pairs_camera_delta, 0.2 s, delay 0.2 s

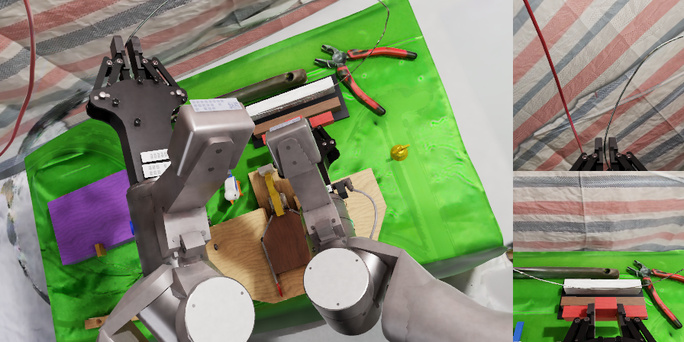R 60 -58 622, -14 -72 68, 93 -32 -16, 26. L -126 -118 410, -27 -94 20, 85 -13 52, 8. Camera 713, -22 -15 -96

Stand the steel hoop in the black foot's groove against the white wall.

R: position x=+0 y=+0 z=+0 rotation rx=-0.1 ry=+0.0 rz=+0.1 grip=-26 | L: position x=+1 y=+0 z=+12 rotation rx=-0.3 ry=+0.3 rz=-0.1 grip=-8
